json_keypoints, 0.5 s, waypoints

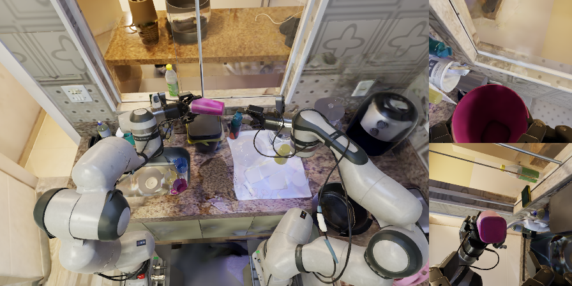R 487 -173 670, 44 88 -20, 9 -26 -96, 89. L 576 -7 651, 40 -90 -17, 31 -4 95, 77. Camera -153 -37 1456, 54 -2 -84, -6 -100 -1
{"right": {"points": [434.7, -277.8, 693.7, 482.2, -158.2, 722.3, 491.9, -186.8, 617.4]}, "left": {"points": [528.0, 101.1, 671.3, 591.3, -8.8, 696.8, 561.1, -5.0, 605.0]}}

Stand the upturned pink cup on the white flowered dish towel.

{"right": {"points": [439.7, -277.5, 696.8, 487.4, -159.6, 731.5, 498.8, -183.6, 625.6]}, "left": {"points": [515.7, 88.4, 665.3, 570.6, -20.7, 682.0, 552.7, -23.2, 628.3]}}
